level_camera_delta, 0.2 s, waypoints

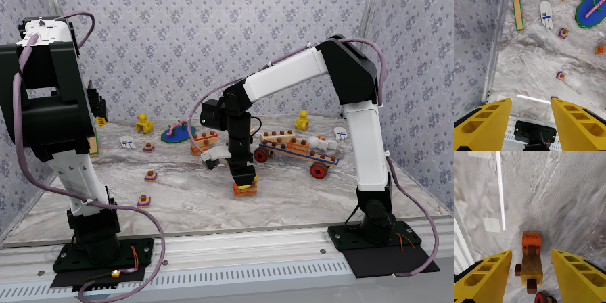R 31 453 639, 1 100 0, -18 0 98, 58. L -358 294 647, -11 93 35, 95 -1 30, 58. Camera 510, 0 50 87, 100 0 0

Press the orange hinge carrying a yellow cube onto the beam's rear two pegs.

R500505500501500500501 L500500500
